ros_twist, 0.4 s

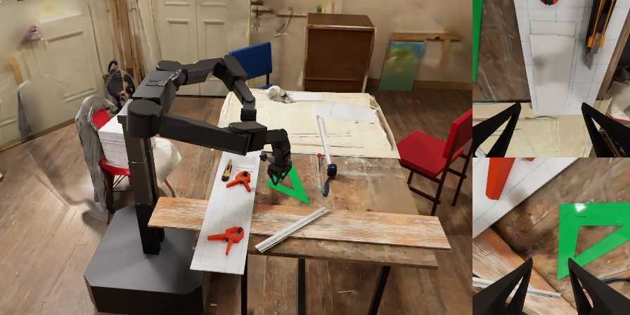R 534 -42 76, -1 -3 -100, 53 85 -3, 58. L 373 218 103, 0 0 -100, -100 2 0, 97. Camera 502 -1548 1223, -9 82 -56, 99 11 0

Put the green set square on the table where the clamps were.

right_twist: {linear: {x: -0.013, y: -0.029, z: 0.019}, angular: {x: 0.02, y: 0.02, z: 0.01}}
right_gripper: {position: 0.059}
left_twist: {linear: {x: 0.000, y: 0.000, z: 0.000}, angular: {x: 0.00, y: 0.00, z: 0.00}}
left_gripper: {position: 0.098}
